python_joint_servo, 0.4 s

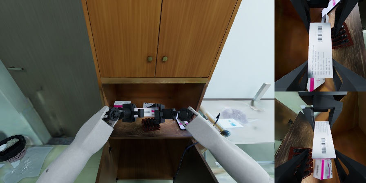R joints -31 -34 34 101 9 2 46, 641 -13 130, 41 84 -35, 65 0 76, 70. L joints 27 33 -29 -110 -31 20 55, 646 72 134, 64 -54 -54, -65 -1 -76, 52. Torso joints -485. Base. Camera 151 62 582, 86 0 -51, 0 -100 0
right.servo_j([-0.538, -0.594, 0.598, 1.759, 0.161, 0.032, 0.804])
right.gripper.move(0.070)
left.servo_j([0.473, 0.577, -0.499, -1.923, -0.535, 0.342, 0.957])
left.gripper.move(0.052)
torso.move(-0.485)
base.move(0.000, 0.000, 0.000)

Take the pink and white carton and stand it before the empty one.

right.servo_j([-0.543, -0.561, 0.603, 1.741, 0.185, 0.034, 0.804])
right.gripper.move(0.066)
left.servo_j([0.473, 0.577, -0.499, -1.923, -0.536, 0.342, 0.959])
left.gripper.move(0.049)
